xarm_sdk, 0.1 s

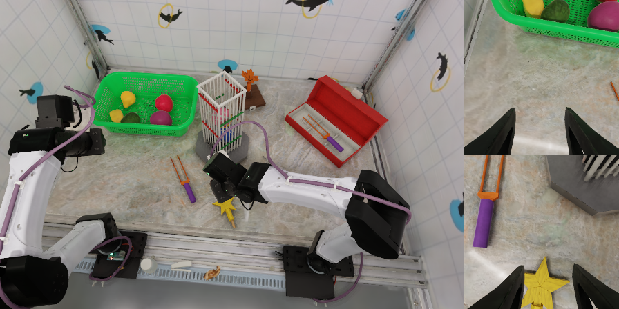R 186 -8 88, 40 30 -86, 58 -81 -1, 40. L 230 356 200, 55 12 -83, 21 -98 0, 40. Camera -156 -47 829, 52 2 -85, 8 -100 2
right.set_servo_cartesian([185.9, -8.4, 88.4, -179.1, -30.4, 35.2])
right.set_gripper_position(351)
left.set_servo_cartesian([230.5, 355.9, 199.6, 179.9, -34.3, 12.2])
left.set_gripper_position(354)

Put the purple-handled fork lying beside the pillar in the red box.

right.set_servo_cartesian([192.7, 26.3, 96.1, -180.4, -35.7, 31.5])
right.set_gripper_position(355)
left.set_servo_cartesian([230.9, 357.2, 198.7, 180.1, -34.1, 12.3])
left.set_gripper_position(353)
